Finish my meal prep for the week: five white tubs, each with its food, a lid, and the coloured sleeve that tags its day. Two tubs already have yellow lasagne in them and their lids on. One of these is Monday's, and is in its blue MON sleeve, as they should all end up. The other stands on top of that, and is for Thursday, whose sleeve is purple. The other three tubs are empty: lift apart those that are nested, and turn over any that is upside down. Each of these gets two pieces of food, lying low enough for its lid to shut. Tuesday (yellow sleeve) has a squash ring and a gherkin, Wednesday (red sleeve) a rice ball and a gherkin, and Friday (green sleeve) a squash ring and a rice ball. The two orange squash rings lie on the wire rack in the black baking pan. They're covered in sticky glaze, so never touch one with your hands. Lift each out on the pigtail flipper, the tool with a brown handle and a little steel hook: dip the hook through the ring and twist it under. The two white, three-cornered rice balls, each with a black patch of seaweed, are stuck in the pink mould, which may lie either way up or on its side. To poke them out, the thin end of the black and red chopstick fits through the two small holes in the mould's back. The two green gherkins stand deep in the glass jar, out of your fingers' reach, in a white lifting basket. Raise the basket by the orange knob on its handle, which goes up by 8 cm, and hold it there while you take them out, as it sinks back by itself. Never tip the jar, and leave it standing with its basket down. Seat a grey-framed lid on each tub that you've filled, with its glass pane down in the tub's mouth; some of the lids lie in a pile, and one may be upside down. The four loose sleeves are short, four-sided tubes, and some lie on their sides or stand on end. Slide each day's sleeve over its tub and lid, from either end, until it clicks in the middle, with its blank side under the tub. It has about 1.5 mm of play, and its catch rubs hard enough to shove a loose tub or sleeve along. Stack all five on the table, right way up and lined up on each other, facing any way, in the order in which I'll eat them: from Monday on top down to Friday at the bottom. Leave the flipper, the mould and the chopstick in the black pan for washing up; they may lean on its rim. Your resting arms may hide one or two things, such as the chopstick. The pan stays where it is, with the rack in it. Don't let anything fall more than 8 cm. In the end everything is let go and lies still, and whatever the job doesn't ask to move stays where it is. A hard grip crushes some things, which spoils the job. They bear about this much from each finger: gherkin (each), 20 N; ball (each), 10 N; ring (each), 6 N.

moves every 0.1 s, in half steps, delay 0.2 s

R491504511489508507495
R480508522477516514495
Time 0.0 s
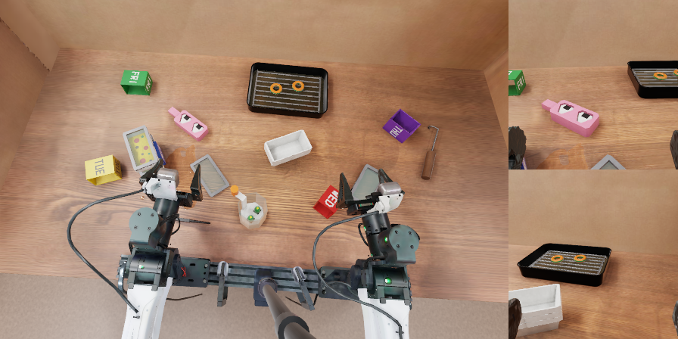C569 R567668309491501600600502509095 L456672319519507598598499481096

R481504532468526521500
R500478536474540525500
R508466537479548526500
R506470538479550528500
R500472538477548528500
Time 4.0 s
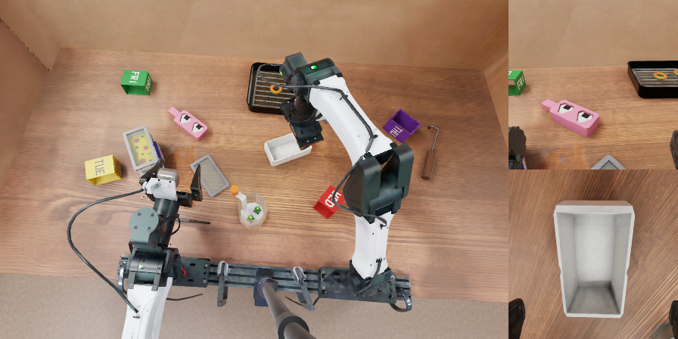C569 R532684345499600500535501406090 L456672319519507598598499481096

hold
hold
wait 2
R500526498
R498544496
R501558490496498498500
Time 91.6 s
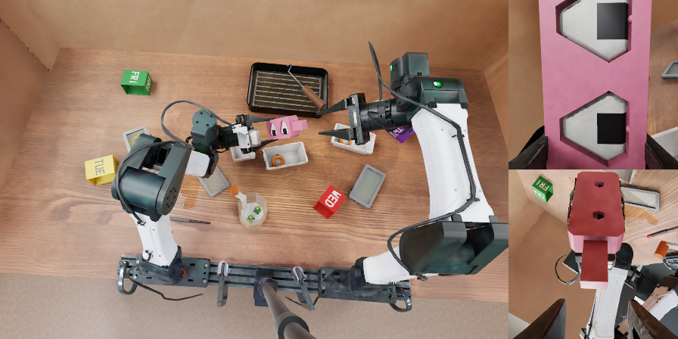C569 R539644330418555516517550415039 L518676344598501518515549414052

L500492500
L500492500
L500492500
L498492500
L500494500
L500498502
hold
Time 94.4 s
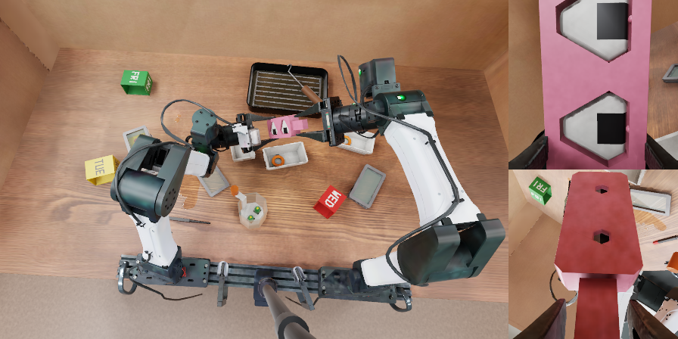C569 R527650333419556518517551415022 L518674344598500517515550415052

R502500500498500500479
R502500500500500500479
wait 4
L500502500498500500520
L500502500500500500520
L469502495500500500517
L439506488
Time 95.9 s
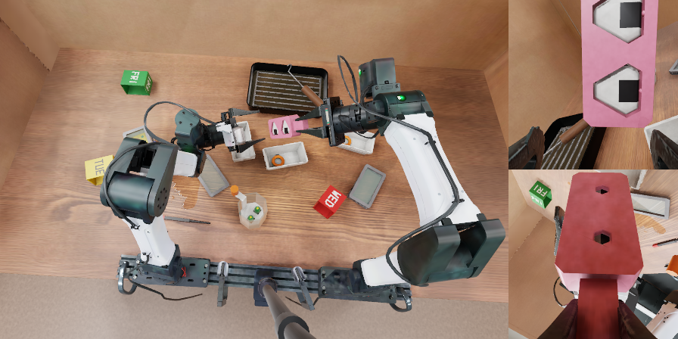C569 R528651333420557518517550415022 L507673345598499521519550416070

R496496498 L463516470468490501475
L467522467460488500475
L465522469458482500488
L468520477462480500500
L470522481466482499500
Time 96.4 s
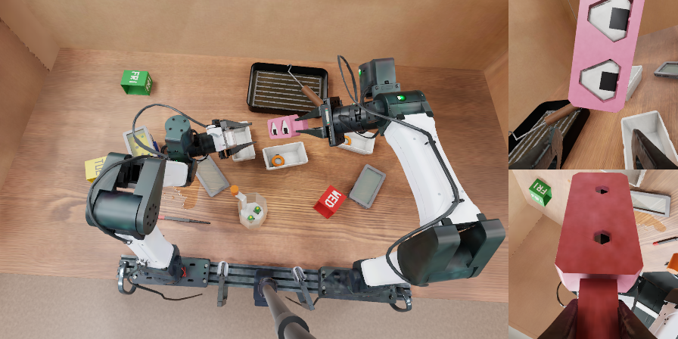C569 R527651333419556518516550415022 L501674339597504526523532408047

L477520488476486500500
L477524488476486500500
L476524484474486501500
L474524482472486499500
L474522482474484499500
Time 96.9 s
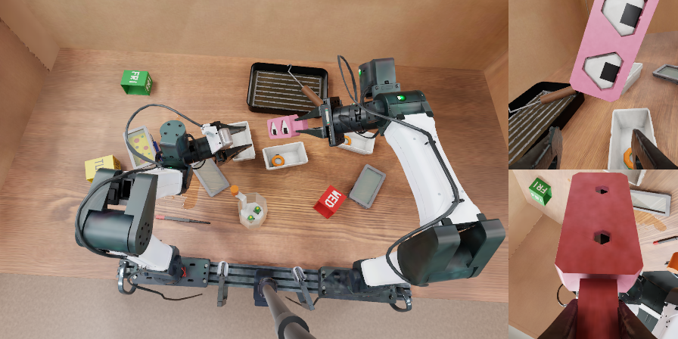C569 R527651333419556518516550415022 L498674337594509533531517407047

L478522484478488500500
L483522488484492502500
L485522491490494501500
L487522491492496501500
L489522489492496501500
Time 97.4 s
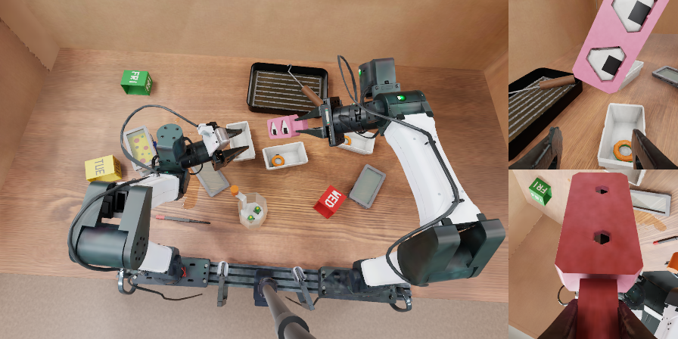C569 R527651333419556518516550415022 L496674337592511537536509407047

L489522489492496501500
L491516491
L496508496
hold
hold
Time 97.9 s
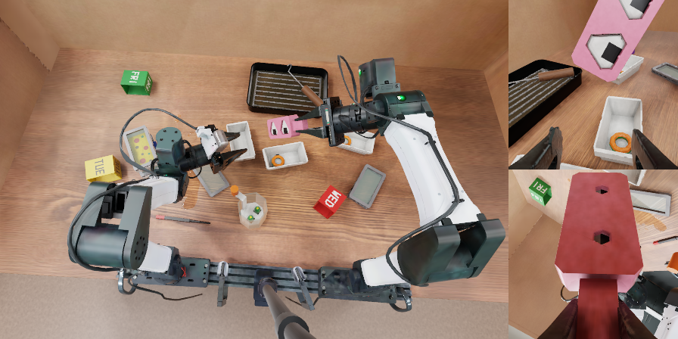C569 R527651333419556518516550415022 L495677335592513538537505407047

hold
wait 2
L489502493488494499500
L480506486474486499500
L474508482464480498500
L472506483461476496500
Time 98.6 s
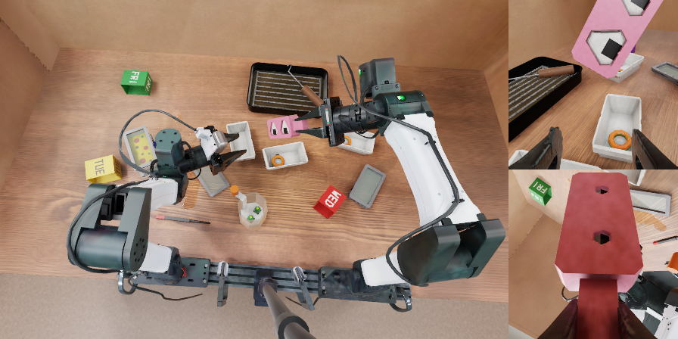C569 R527651333419556518516550415022 L494678334591515540540500408047

L470508485459474496500
L470510485457474496500
L471510487457472496500
L471510487459472494500
L469510487459472494500
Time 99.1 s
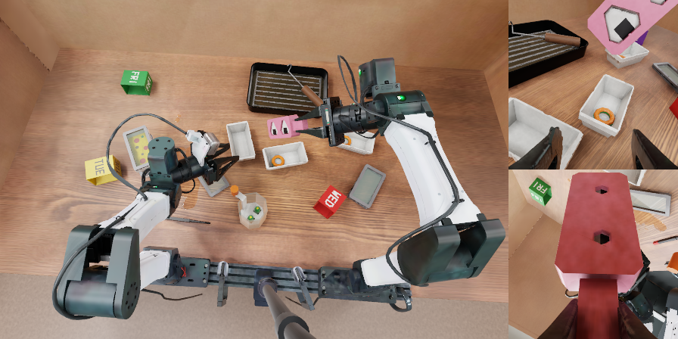C569 R527651333419556518516550415022 L488680329584527548554474420047

L469512487459472494500
L470512485459472494500
L470510485459472494500
L468510485459470494500
L469506489461470494500
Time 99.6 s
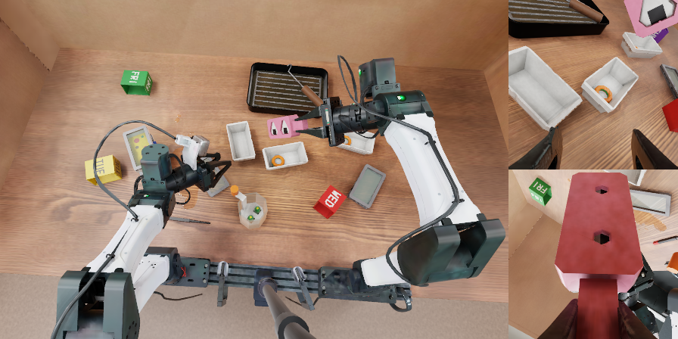C569 R527651333419556518516550415022 L482683324575540552566451442047

L469500491465470495500
L469496493465470495500
L470488497467470495500
L470482501469470495500
L470482501471470495500
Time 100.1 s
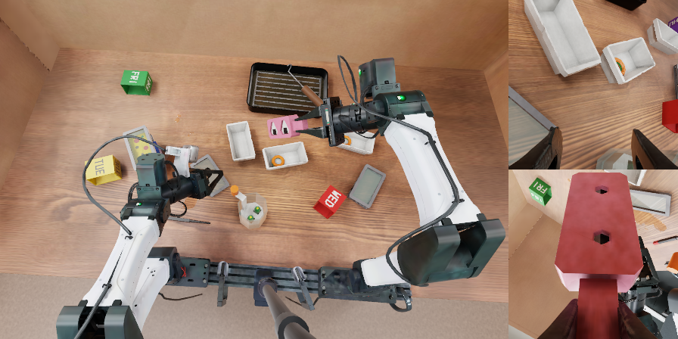C569 R527651333419556518516550415022 L476688318566555552573437474047

L470482499471470495500
L470484497469468495500
L468484497469468495500
L468484497470468497500
L467486495470468497500
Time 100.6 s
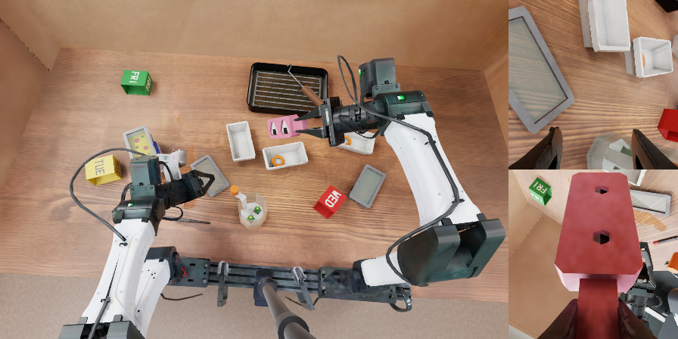C569 R527651333419556518516550415022 L470690313557567548573432507047

L467486495470468497500
L467488495470468497500
L467488495470468497500
L467492493468468497500
L467494493468468497500
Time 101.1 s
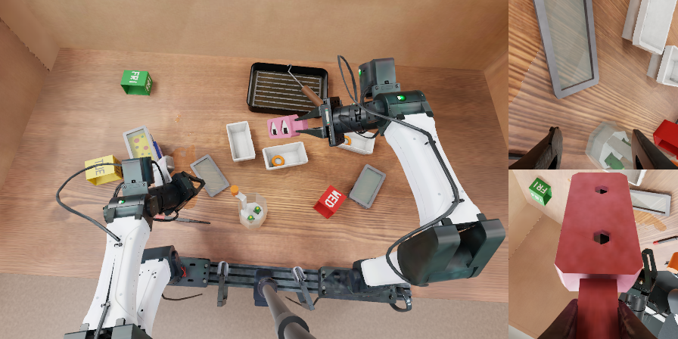C569 R527651333419556518516550415022 L463690309549577542567437539047

L467494493468468499500
L467494491468468499500
L465494489466468499500
L465494489466468501500
L465496491466468501500
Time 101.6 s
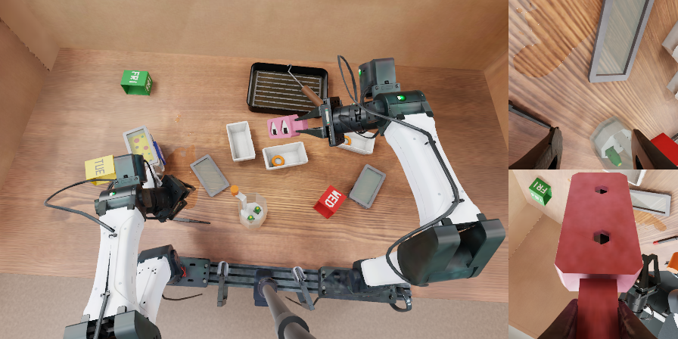C569 R527651333419556518516550415022 L457693303542586529554450568047

L465498491466468501500
L463498490466468501500
L463498488466468503500
L463500488464470504500
L464502485464470506500
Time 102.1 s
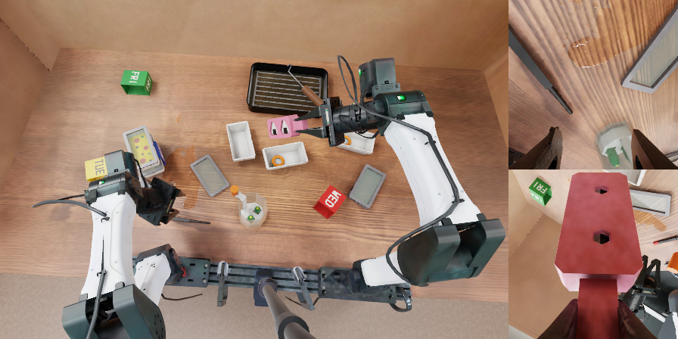C569 R527651333419556518516550415022 L451694299538591515537470588047

L465502487466472505500
L471498493474478505500
L478500498482484504500
L484504500486488503500
L486506499486490503500
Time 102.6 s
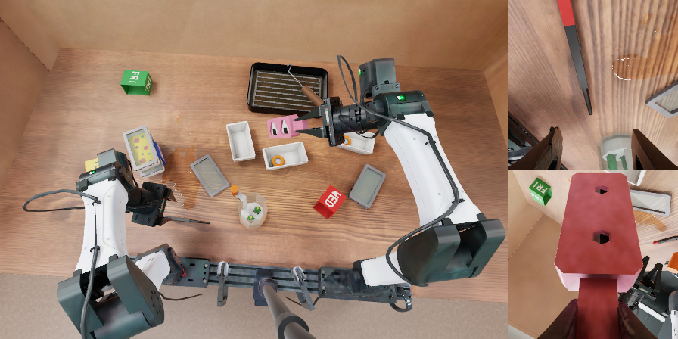C569 R527651333419556518516550415022 L446696295535594502522489597047

L486508497486490501500
L488510497486490501500
L488510497486492501500
L492508497490494501500
L494504499492496501500
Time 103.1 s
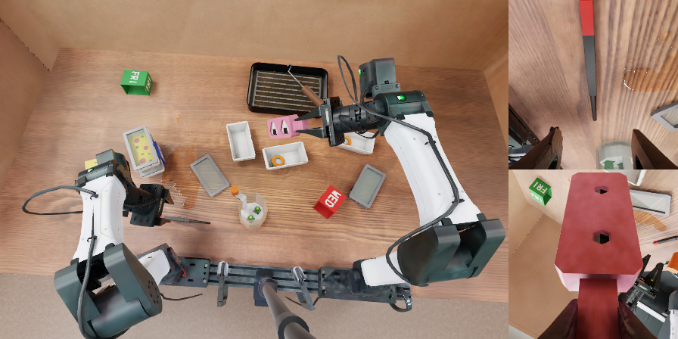C569 R527651333419556518516550415022 L444698294535594497516497599047

L496502500
hold
hold
L502528498
L506548497
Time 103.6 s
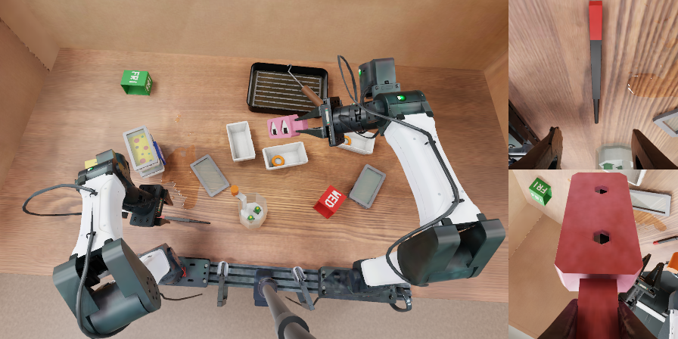C569 R527651333419556518516550415022 L444699293534594496514499599047

L513560489496502498500
L516552482494502499500
L517542486494502499500
L515536490494502499500
L513532491494502497500
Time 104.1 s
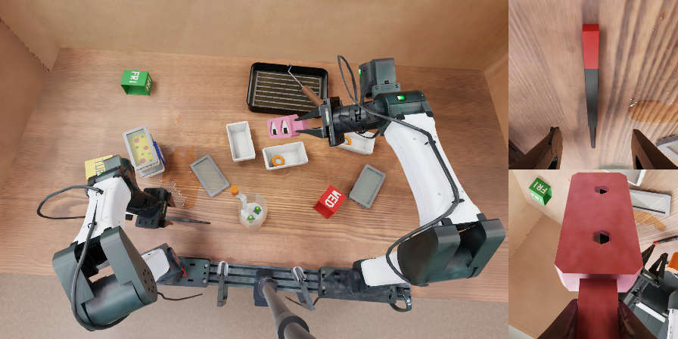C569 R527651333419556518516550415022 L444708294533594498514497599046

L513526489494502497500
L511522489
L509516491
L511516491
L511518493
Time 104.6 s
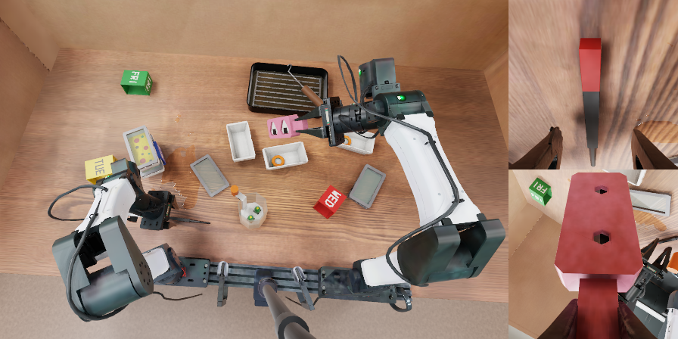C569 R527651333419556518516550415022 L445713294533594497513499599046

L511520493
L511516491
L509510491
L509506491
L509506491
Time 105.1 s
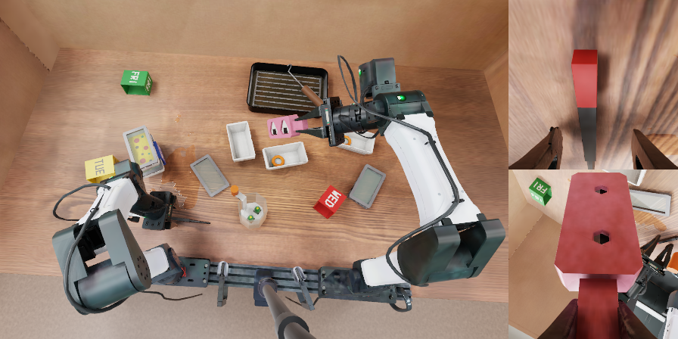C569 R527651333419556518516550415022 L445716294533594497513499599046

L509504493
L509504491
L505504493
L504502496
hold
